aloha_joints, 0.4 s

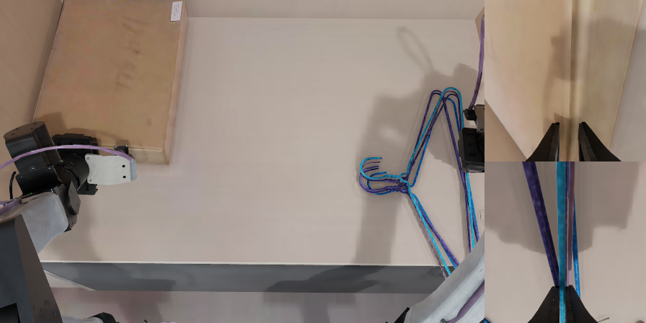R joints -31 125 87 -52 0 -25, 341 -413 39, -1 0 -100, -10 -99 0, 4. L joints 21 90 30 14 17 106, 353 290 83, 73 -3 -69, -69 3 -73, 13. Camera 18 15 836, 38 0 -93, 1 -100 0
[0.358, 1.576, 0.524, 0.253, 0.294, 1.855, 0.15, -0.538, 2.178, 1.511, -0.915, 0.005, -0.437, 0.04]

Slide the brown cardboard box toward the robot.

[0.358, 1.568, 0.525, 0.248, 0.294, 1.854, 0.00, -0.538, 2.178, 1.511, -0.915, 0.004, -0.437, 0.00]
